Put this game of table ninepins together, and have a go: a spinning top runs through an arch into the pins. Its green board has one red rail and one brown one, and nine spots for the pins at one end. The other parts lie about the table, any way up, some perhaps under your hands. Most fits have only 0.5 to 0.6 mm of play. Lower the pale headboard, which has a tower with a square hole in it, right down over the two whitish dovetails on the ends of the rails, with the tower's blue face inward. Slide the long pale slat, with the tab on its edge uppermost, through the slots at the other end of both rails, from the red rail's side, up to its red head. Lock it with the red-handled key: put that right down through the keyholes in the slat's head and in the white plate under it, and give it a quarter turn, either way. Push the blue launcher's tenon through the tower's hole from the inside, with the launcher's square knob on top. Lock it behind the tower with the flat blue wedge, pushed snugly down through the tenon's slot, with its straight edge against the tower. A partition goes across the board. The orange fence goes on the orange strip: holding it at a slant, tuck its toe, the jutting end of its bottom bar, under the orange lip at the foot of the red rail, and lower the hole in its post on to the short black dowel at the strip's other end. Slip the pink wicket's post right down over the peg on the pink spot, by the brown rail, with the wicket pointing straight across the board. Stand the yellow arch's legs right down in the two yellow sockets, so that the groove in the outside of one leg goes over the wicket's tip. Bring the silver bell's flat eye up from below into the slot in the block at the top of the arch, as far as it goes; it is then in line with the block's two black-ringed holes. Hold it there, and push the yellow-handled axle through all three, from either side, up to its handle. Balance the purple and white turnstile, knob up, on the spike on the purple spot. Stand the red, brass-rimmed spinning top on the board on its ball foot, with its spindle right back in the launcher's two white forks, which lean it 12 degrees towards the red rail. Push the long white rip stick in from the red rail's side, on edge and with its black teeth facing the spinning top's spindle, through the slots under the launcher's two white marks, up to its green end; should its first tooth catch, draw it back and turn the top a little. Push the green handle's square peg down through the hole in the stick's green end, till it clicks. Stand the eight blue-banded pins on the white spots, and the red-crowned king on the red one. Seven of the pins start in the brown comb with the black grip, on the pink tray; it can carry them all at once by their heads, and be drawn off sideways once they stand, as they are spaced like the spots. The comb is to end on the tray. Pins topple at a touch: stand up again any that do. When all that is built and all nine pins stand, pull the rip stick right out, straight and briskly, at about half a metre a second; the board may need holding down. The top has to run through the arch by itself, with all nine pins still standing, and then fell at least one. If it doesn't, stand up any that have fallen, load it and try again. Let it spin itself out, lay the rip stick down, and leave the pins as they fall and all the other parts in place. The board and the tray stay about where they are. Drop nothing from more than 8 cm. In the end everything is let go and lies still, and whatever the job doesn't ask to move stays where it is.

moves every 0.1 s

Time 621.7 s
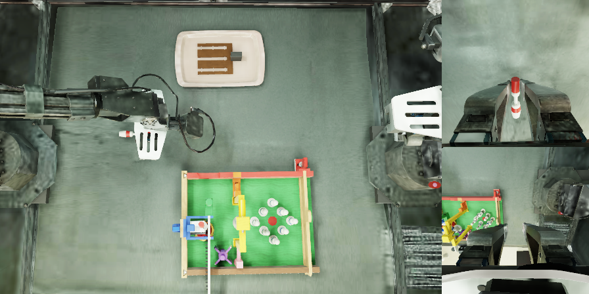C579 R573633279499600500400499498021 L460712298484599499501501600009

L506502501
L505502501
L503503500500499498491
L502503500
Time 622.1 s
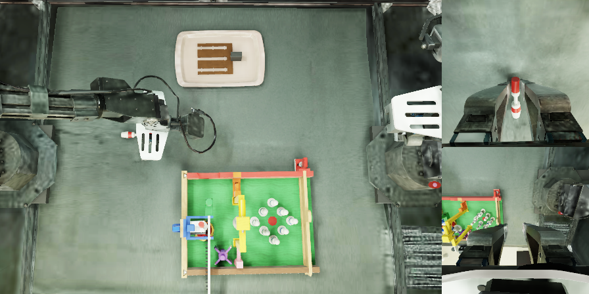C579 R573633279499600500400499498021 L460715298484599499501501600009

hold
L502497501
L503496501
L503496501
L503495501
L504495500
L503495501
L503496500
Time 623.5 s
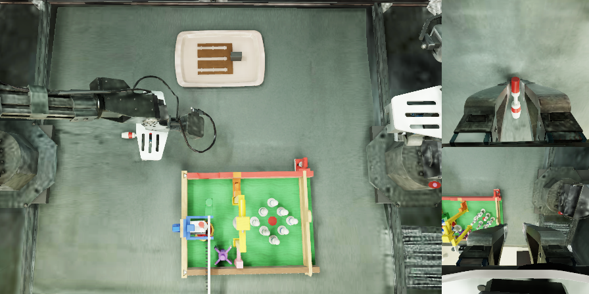C579 R573633279499600500400499498021 L460715298485599499500501600009

L500503500
L499504500
L499504500
L497506500
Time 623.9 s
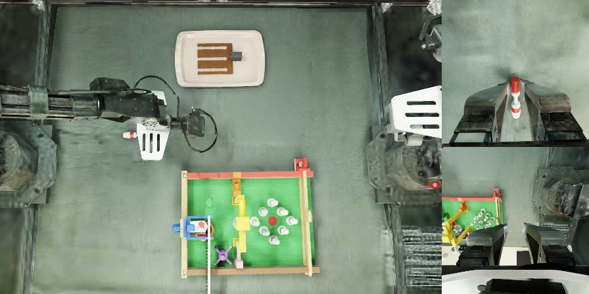C579 R573633279499600500400499498021 L461715299487599500500500600009

L496507500
L496507500
L496508499
L496508499
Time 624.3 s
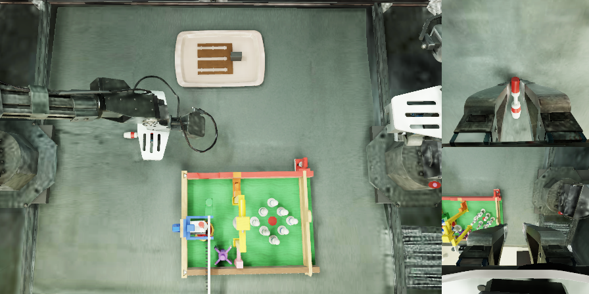C579 R573633279499600500400499498021 L462715299488599500500500600009

L496507499
L500500500500500500491
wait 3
L500501500500500500515
L500501500500500500515
L500501500500500500512
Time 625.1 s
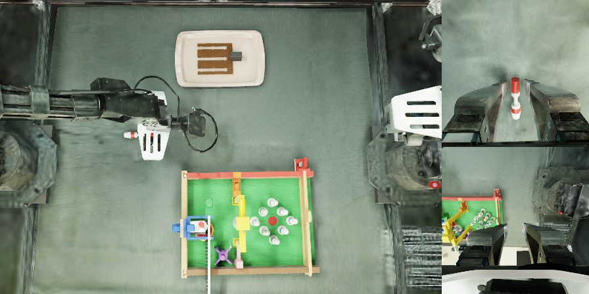C579 R573633279499600500400499498021 L462716299488599500500500600022

hold
hold
hold
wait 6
R485503502500505500513 L505481499500501498500
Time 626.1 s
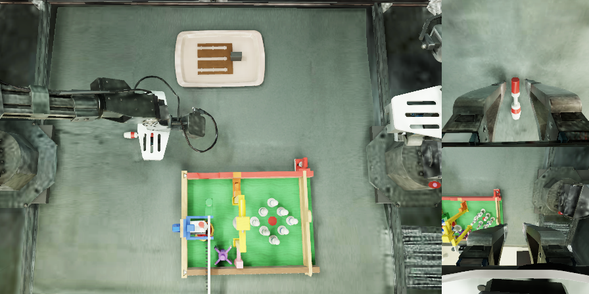C579 R572633279499600500400499498024 L462715299488599500500500600023

R471507503499510501513 L512462498501501496500
R453512504498515504508 L512443495500509495500
R443513505498518506500 L509435490499517496500
R438515505498519508500 L502432485498525497500
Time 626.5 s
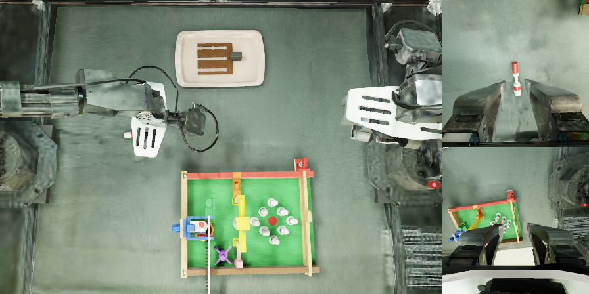C579 R557638280496600499402496517034 L463698298490599500512501599023

R437516505497520509500 L497431482498529497500
R437517506497520509500 L492432481497532496500
R438518507496520509500 L487433480497533496500
R439519508496520509500 L483435481498534496500
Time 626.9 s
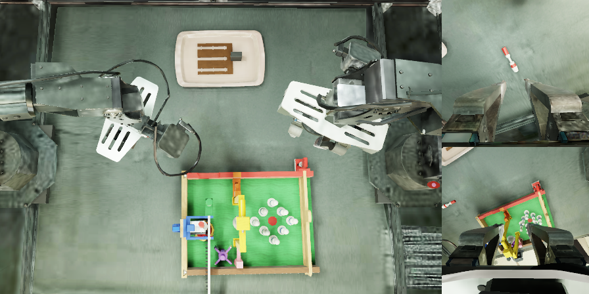C579 R535647281488599497410490542034 L459676292493600501549503587023

R440520509496520510500 L479436481498534496500
R441522510496521510500 L474438481498535496500
R441522511495521510500 L471441481498535497500
R443523512495521510500 L466444482498536497500
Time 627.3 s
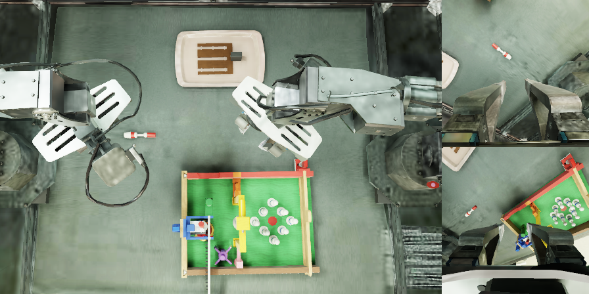C579 R514657284479598496425486565034 L449655286497600501581502559023

R444524512494520510500 L463447483498536497500
R445527513494520510500 L460450485498535497500
R447527514494521510500 L457453486498535497500
R449528515494521510500 L460465489498532500500
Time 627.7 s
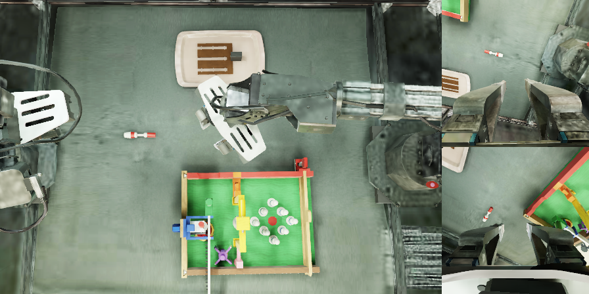C579 R495671288471595496446487583034 L434639281500600500598500520023

R450529515493521511500 L464475492499528502500
R452530516493521511500 L480487494499517502500
R453531517493521511500 L493493496499508501500
R455532518493520511500 L501497496499504501500
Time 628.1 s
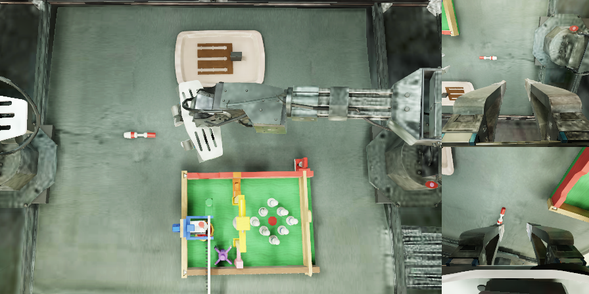C579 R479687293462592497471491595034 L426635279499600500600501503023

R457534518493520511500 L502498497500503501500
R460534515493519511500 L502498497
R463533512493517511500 L503498497
R470523508495511509500 L503499498
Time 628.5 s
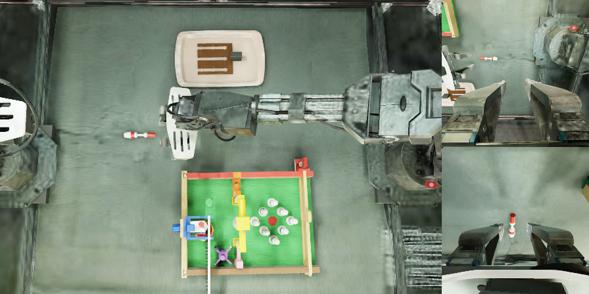C579 R467705297454589499494498600034 L426634279499600500600501501023

R475513506498507508500 L502500499
R484498504499504507500
R490488503500501506500
R493483502500500505500
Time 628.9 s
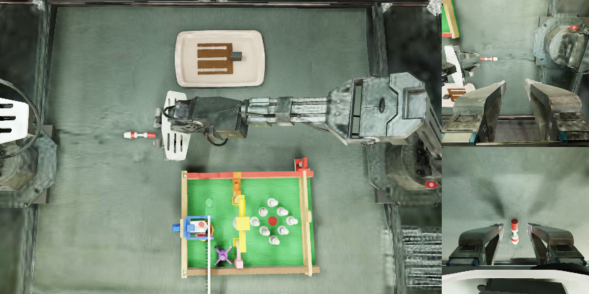C579 R464711297451587499498500600034 L427634279498600500600502501023

R494483502500500504500
R495484503500501503500
R495484502501500503500
R496484502501500503500
